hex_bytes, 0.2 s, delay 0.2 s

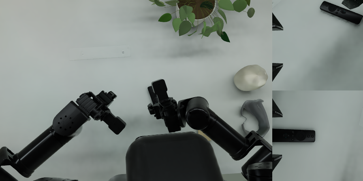R 100 1094 124, -11 94 33, 95 0 32, 69. L -116 1061 127, 17 97 20, -67 26 -70, 61. Camera 1186, 0 99 16, 100 0 0

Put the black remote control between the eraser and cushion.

7F07FA8A38008008005BB8008008008008008006D0
